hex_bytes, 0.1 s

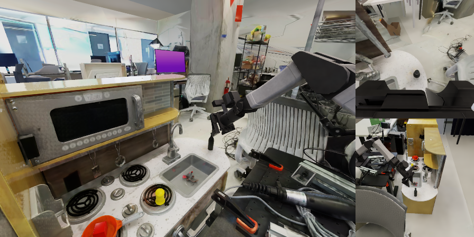R 221 349 675, -27 68 68, 93 0 36, 58. Camera 481, 1 36 93, 100 -2 0

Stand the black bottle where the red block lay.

800800800800800800393
